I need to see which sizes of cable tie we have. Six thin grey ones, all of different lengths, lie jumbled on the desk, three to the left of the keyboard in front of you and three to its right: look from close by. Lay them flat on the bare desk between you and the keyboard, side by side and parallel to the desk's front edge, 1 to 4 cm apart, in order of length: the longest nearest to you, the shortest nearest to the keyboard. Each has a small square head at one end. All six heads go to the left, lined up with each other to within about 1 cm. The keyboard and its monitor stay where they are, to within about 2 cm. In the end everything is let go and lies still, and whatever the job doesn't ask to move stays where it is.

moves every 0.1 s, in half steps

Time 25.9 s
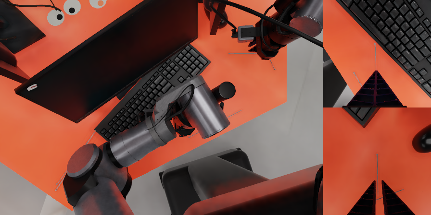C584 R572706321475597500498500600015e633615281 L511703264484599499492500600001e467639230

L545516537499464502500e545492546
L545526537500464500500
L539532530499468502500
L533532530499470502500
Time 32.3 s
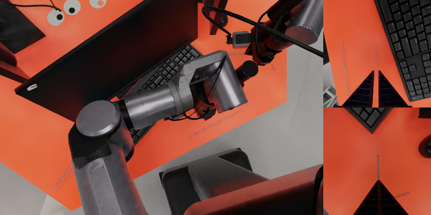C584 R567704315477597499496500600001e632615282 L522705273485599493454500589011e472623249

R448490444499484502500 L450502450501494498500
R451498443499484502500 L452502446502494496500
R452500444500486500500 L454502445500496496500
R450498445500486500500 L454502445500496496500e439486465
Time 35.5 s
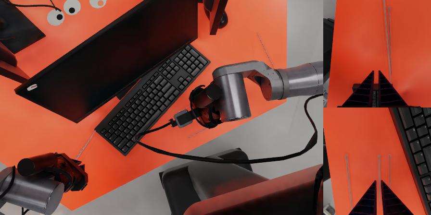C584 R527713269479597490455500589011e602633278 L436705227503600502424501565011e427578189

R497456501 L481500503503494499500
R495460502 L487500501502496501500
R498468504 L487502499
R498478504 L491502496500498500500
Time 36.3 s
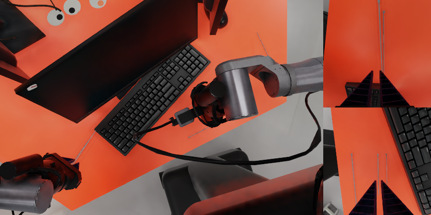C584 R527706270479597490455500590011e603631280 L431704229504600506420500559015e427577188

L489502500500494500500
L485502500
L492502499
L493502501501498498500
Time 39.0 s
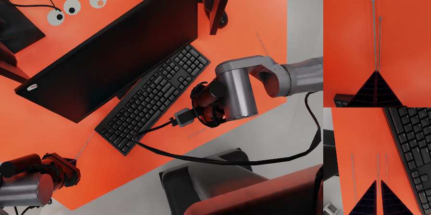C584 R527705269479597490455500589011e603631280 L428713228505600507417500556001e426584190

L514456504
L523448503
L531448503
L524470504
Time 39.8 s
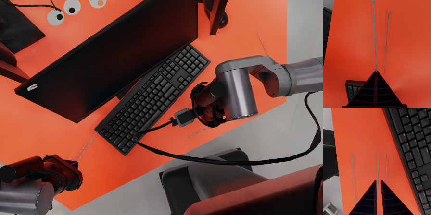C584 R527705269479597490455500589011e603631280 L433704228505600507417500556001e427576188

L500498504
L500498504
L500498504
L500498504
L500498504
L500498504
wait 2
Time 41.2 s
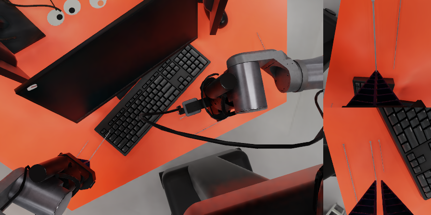C584 R534705275480598493466500594011e609630280 L441703229504600506419499559001e427577188

R556500546500526496500 L578500506501510498500
R534500528502514496500 L549500502501506498500
R533500525502514496500 L549500502498506499500
R545500537502522496500 L561502505497508501500
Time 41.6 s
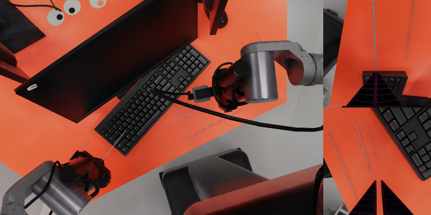C584 R544705283482598497482500598011e616628280 L454704230503600506423499563001e426581190

R558502547500526496500 L583500510499510497500
R533500525499514497500 L548498506
R534500528501516498500 L547498507501506498500
R547500538500522496500 L559500510500508500500
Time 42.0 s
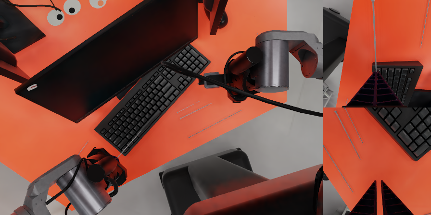C584 R552705290484599499496500600011e622626279 L466703231503600505426499567001e426588192

R558502547501526494500 L579500513499510497500
R533500530502516496500e518500493 L547500507e504542506
R534500528499514497500e517500490 L546500509500506500500e506546507
R545500537499520497500 L560502509499506502500
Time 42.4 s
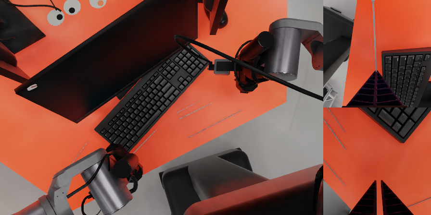C584 R559705296487599501507500600011e626625278 L475704233503600504429499570001e427597195

R560502548501526494500 L579498515499510497500
R534502528499516497500 L546498509499506497500
R530500526499516497500 L546500509501506498500
R540500533499522497500 L560502513499508502500
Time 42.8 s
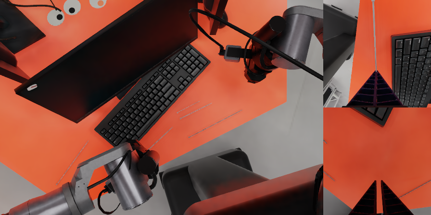C584 R569706304490599502523500597011e630623278 L488704236503600504433499574001e430608202

R550500541500526496500 L578500517498510499500
R531502524500516496500 L544500510500506500500e522544519
R524502519499516497500 L539500511500506500500e526544516
R529500524497522497500 L557502514498506499500
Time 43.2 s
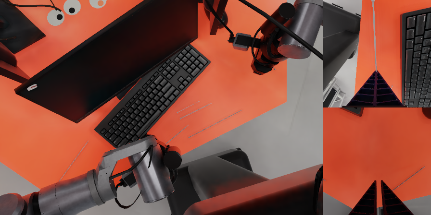C584 R576706310493600502537500593011e632622278 L500703239503600503437499577001e436620209

R535500529498526495500 L574502521498508499500
R521498518500516496500 L541502511
R515498515499514497500 L541500511500506500499
R520498520499522497500 L555502515499508502499
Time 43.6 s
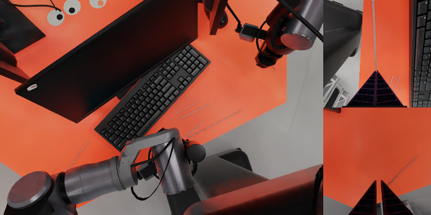C584 R581706313496600502549500587011e632621278 L510703243503600503440500580001e444628217

R523500521498526495500 L572502521500510500500
R514500513499514497500 L540502513
R509498510499514497500 L538504512497506501500
R512498512497522497500 L556506518497508501500
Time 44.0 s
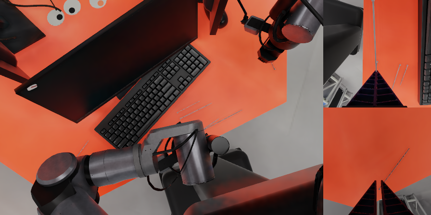C584 R584706316499600501561500579011e631621279 L521703246503600502445500583001e454633225

R515498515497526497500 L570504524500508500500
R509500510498516499500 L538504512
R506500507498514499500 L536512512499506502500
R508500508497520497500 L551520518497508501500e550502540
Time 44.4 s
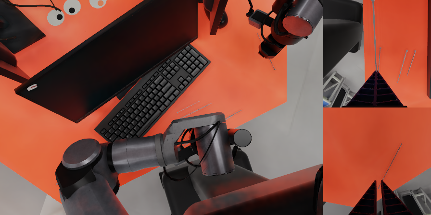C584 R586706317501600499572500570011e630621279 L532705250502600502449500586001e464636232

R510498511497524497500 L567520523498508499499e561500544
R505498509498516499500 L538514517
R506498507498518499500 L538518512499506502500
R508498508495526496500 L553526519499508502500
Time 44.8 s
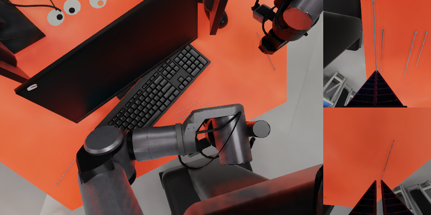C584 R588706318502600497580500560011e628621280 L541708253502600501452500588001e473637238

R507498510497522497500 L550520515499508502500
R507500510496522498500 L534524513
R511500509495528498500 L532530512499504502499e537496516
R512498512496524498505 L519528506e521494511
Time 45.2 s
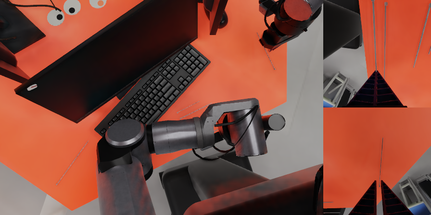C584 R590706320503600493590500543012e626621281 L550714257502600501456500590001e483637241

R510498511498516499505 L503524503
R506498507500508500500 L498518499
R500498504 L502512496
L502508495
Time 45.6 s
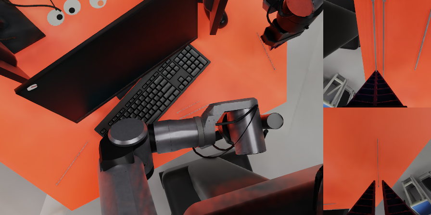C584 R591706321503600492592500538016e625621282 L550716257501600501456499590001e484637242

L502504496
L502502496498500499514
L502502496498500499510
L502502496500500500506
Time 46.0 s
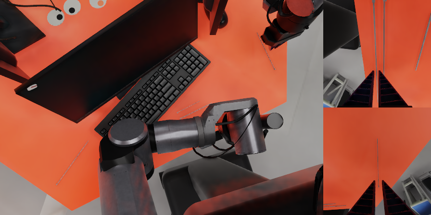C584 R591706321503600492592500538016e625621282 L550716257501600501456500590011e484637242

L502502496
L502502496
L502502495
L502488495
L502476495
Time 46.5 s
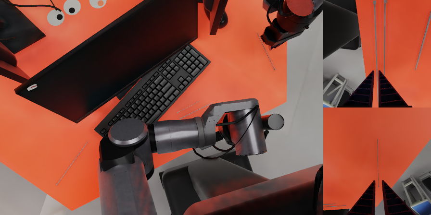C584 R591706321503600492592500538016e625621282 L550715257501600501456500590011e484637242

Re501490507 L503470499
Re501488507 L500472500
R504502500 L500476500
L503480499e496482518
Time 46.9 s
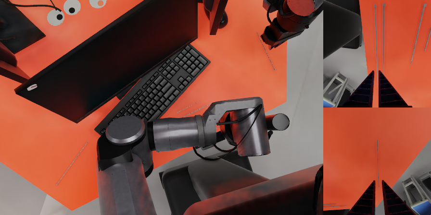C584 R591706322503600492593500538016e626620282 L550710257501600501456500590011e483635243

L503484499e496480520
L500488500
L499492497
L501492498
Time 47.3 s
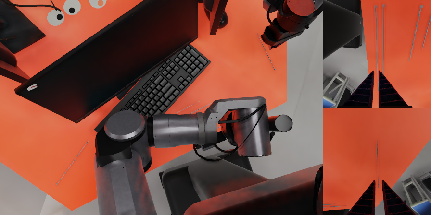C584 R591706322503600492593500538016e626620282 L550707257501600501456500590011e483633246

L500490500
L500490500e497482516
L501494498e496480518
hold
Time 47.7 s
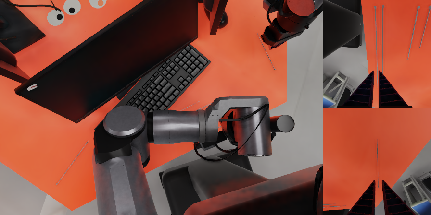C584 R591706322503600492593500538016e626620282 L551706257501600501456499590011e483630248

hold
hold
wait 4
R498524499
R499548497
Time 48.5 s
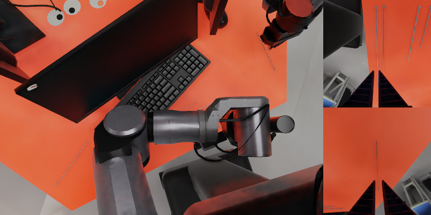C584 R591708322503600493592500538016e625620282 L551706257501600501456500590011e483630248

R501548494
R502538496
R500524500
R499516497
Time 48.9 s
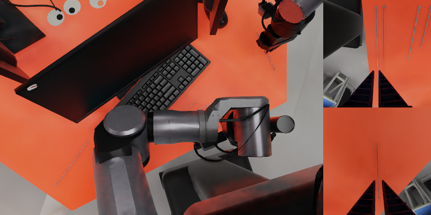C584 R591716322503600492593500538016e622623282 L551706257501600501456500590011e483630248

R499510497
R499508497
R501506498498500499484
R498502499498500499484
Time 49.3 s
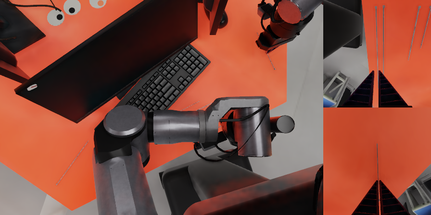C584 R591717322503600492593500538003e621624282 L551706257501600501456500590011e483630248

hold
hold
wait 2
R499494497
R499486497
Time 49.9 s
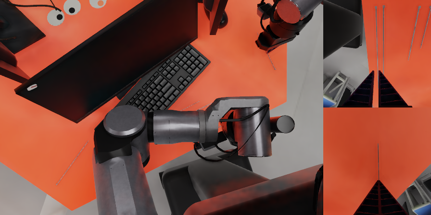C584 R591716321503600492592500538001e621623282 L551706257501600501456500590011e483630248

R497468497
R493454495
R484450491
R477448483
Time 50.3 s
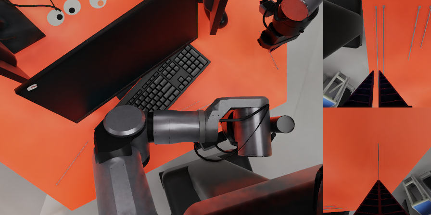C584 R589708319504600491593500538001e625621282 L551706257501600501456500590011e483630248

R483468488
R494490499
hold
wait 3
R488492488502510501500 L476500490
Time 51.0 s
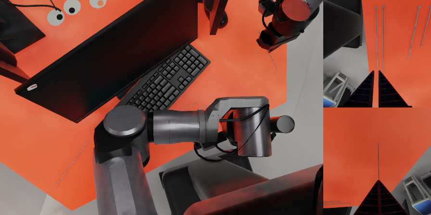C584 R587705318503600492592500538001e626620282 L551706257501600501456500590011e483630248

R476486476502520501500 L453500477501496498500
R465490470500522500500 L442502468501494498500
R463496469500524500500 L443500462498496499500
R464500467499522502500 L443500462498496499500
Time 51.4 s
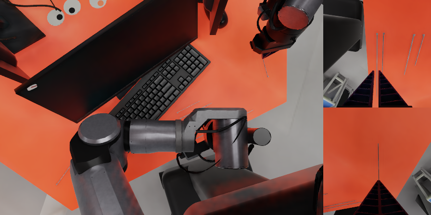C584 R581703312502600492598500519001e626622281 L538706251501600501453499588011e469629243

R466500468499522502500 L441500465501494498500
R464500467500524500500e500500500 L440500463499494497500
R464500467500522500500e499498502 L442500464498496499500
R467500470500522500500 L443500466500496500500
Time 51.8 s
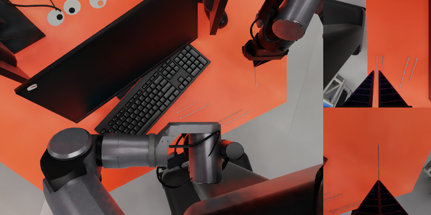C584 R574703305500600491600500500001e625623280 L525706244502600502449499586011e456627235

R465500470500524500500 L441502465501494498500e442492444
R466500468499522502500 L442502464498494499500e442490438
R466500468501522503500 L441500465498494499500
R464500467500524500500 L441498470501494498500
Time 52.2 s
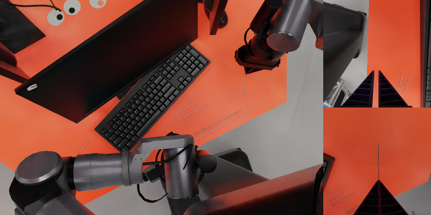C584 R568703300499600492599500484001e624626279 L513706239502600502446500584011e446624226

R464500467500522500500e493502501 L439500469
R466500468499522502500e495500502 L439502469498496499500
R466500468500522500500 L437502470500494500500e454460430
R464500467500522500500 L439500471500494500500e461458430
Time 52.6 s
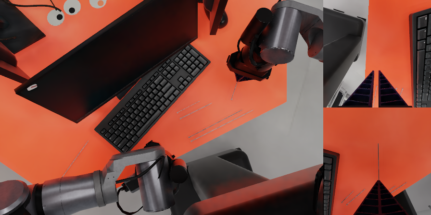C584 R561703294497600492594500465001e622627278 L500706233502600503443499582011e435616213

R466500463499522502500 L438500473499494497500
R467500466500524500500 L433500477501494498500
R467500466500522500500e487506499 L433502477500494500500
R465500465499522502500e488504501 L435502478500494500500
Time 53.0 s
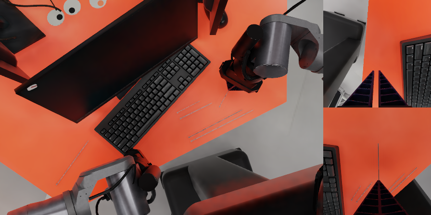C584 R553703286496600493585500447001e619631276 L485706228504600503439500579011e428602201

R466500468500522500500 L430502480499494502500
R464500467500522500500 L430502480499494502500
R465502465499522502500 L430502485500494500500
R465504465499522502500 L426504485500494500500
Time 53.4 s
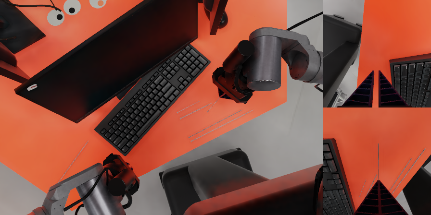C584 R546703280494600494574500432001e616634275 L471705225505600504436500577011e426589194

R468504464500522500500e481508498 L427504488499494502500
R468512464500524500500e481508498 L426502489499494502500
R464518467500522500500 L424502495500494500500
R465520465499522502500 L423502497501494503500
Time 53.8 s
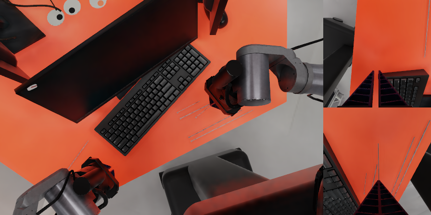C584 R539706274493600496560501420001e611636273 L457706223505600504433501574011e426581190

R469524467500522500500 L423502501501494503500
R471526467498522499500 L425502502500492500500
R477520473497516501500 L437502505501494503500
R483522479499512502500 L441502505501494503500
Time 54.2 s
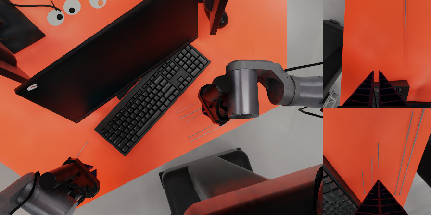C584 R534711269492600496548501412001e607641269 L444706223505600504430501571011e427577189

R482528481500512500500e486508492 L441500505500492500500
R489528484498506499500e490504498 L439500506501490503500
R497522497 L447500507501492503500
R500516500 L458502506502492501500
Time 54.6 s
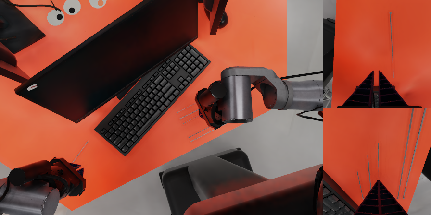C584 R532716267492600496544500410001e606642267 L434706224505600505425500567011e427576189

R499512497 L462502507502492501500
R497506497 L471502502500492500500
L475502502500492500500
R499500497500500500514 L481500505500492500505
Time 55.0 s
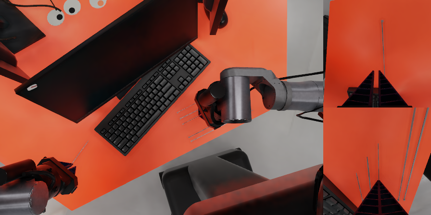C584 R532717267493600496544500410002e606642267 L429706225505600506421500562012e427577189

R499500497500500500511 L481502503500492500505
R499488497500500500507 L484502502500494500500e500508491
R499474497 L482502501500494500500
R496466500 L487502499
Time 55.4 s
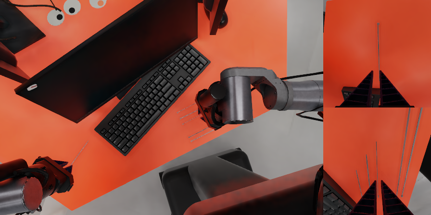C584 R532714266493600496544500410011e606641268 L425706226505600507419500558016e427577188

R497470501 L492502499
R497474501 L496502498
R499480502 L496502498
R499484502 L496502498
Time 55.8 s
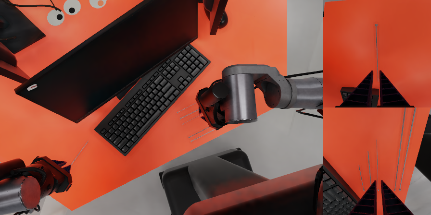C584 R532709266493600496544500410011e606640269 L424706227505600507418500558016e427578188

R499486502 L496502498500498500500
R497486501e500484520 L497502497
R497488501e501482522 L496502498
R499490502 L496502498
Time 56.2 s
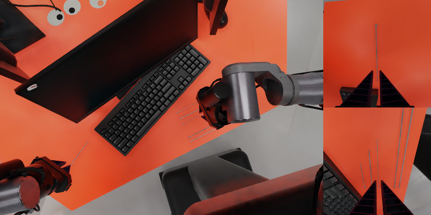C584 R532707267493600496544500410011e606638272 L424706226505600507418500557016e427578188

R498490499
R498492499
R498496499
Re503492508
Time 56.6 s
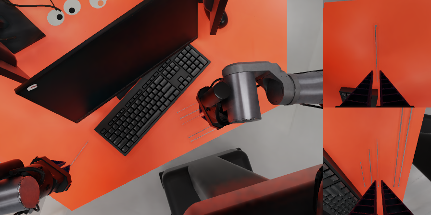C584 R532706266493600496544500410011e606638272 L424706226505600507418500557016e427578188

Re503492508
hold
hold
hold
L500524500
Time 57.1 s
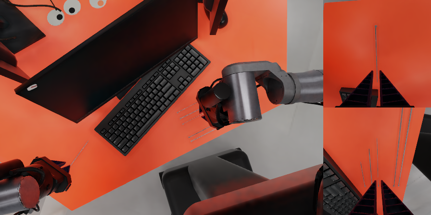C584 R532705266493600496544500410011e606637273 L424707226505600507418500557016e427579188

L500548500
L501548498
L497536497
L496524498
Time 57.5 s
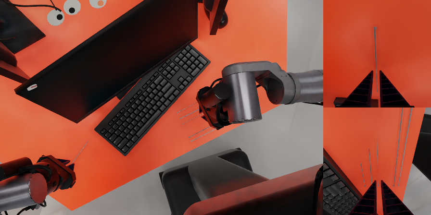C584 R532705266493600496544500410011e606637273 L424715227505600507418500557016e426586190

L497516497
L496508498
L498506499
L500504500500500500485
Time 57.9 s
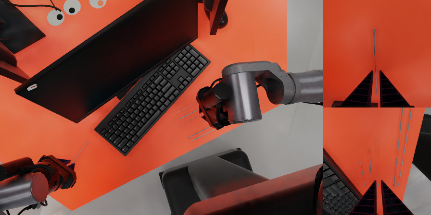C584 R532705266493600496544500410011e606637273 L424717227505600507418500557010e426588190

L501502498500500500485
L503500497500500500495
L501498498
hold
